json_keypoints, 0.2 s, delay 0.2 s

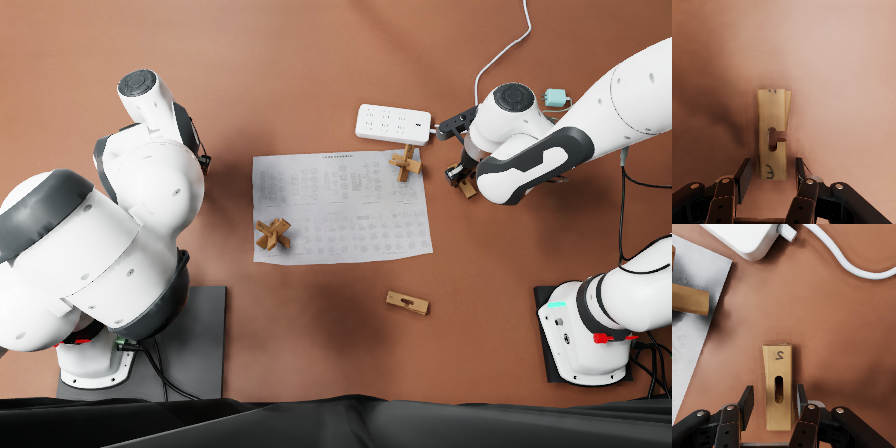R 324 -298 32, 0 0 -100, 48 -88 0, 46. L 342 366 33, -2 0 -100, 25 97 -1, 46. Camera -165 29 1102, 33 -1 -94, -1 -100 1
{"right": {"points": [323.9, -298.4, 152.1, 308.5, -269.2, 32.2, 339.9, -327.0, 32.1]}, "left": {"points": [344.0, 366.7, 152.7, 349.8, 398.2, 32.4, 333.6, 334.4, 32.9]}}

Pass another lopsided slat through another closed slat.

{"right": {"points": [326.8, -300.7, 143.2, 311.7, -271.7, 23.1, 342.9, -329.6, 23.2]}, "left": {"points": [348.8, 363.2, 146.2, 356.6, 395.0, 26.2, 340.4, 331.1, 26.3]}}
